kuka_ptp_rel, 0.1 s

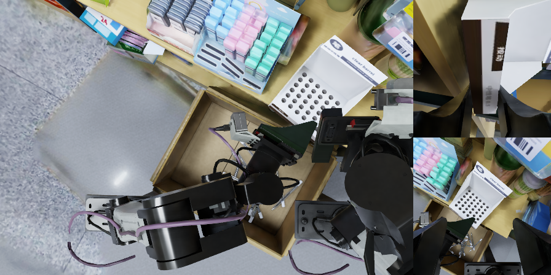R joints 40 48 74 -66 33 23, 194 -172 314, 84 0 -54, 1 -100 2, 87. L joints -75 121 26 77 -43 -98, 195 -141 40, 84 -49 -23, 15 -18 97, 29. Camera 144 -12 872, 3 9 -100, 2 -100 -9

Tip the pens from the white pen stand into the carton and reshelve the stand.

L: PTP_REL {A1 0.06, A2 1.02, A3 0.26, A4 0.87, A5 0.00, A6 0.16}
L: GRIP(22.7)
